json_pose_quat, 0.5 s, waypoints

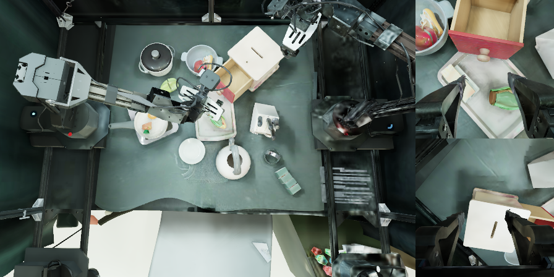R 200 -257 205, 1 1 -100, -82 57 0, 60. L 69 -9 100, 50 -40 -77, -56 -83 7, 57. Camera -230 1 946, 18 1 -98, 1 -100 -1
{"right": {"position": [0.200, -0.257, 0.205], "rotation": [0.008, -0.462, 0.887, 0.004], "gripper": 0.060}, "left": {"position": [0.069, -0.009, 0.100], "rotation": [0.128, 0.904, -0.263, 0.312], "gripper": 0.057}}

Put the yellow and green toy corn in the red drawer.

{"right": {"position": [0.117, -0.339, 0.251], "rotation": [0.006, -0.548, 0.836, 0.003]}, "left": {"position": [0.040, -0.022, 0.089], "rotation": [0.055, 0.961, -0.011, 0.271], "gripper": 0.058}}
